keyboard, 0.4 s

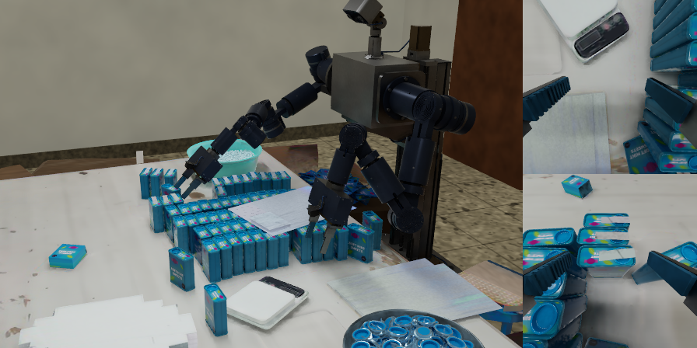R -275 741 1871, -66 71 -26, -36 0 93, 91. L 152 730 1460, -28 95 -10, -32 0 95, 91. Camera 864, 0 34 94, 100 0 0

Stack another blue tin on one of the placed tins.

R> a2 f1 s4 L> x1
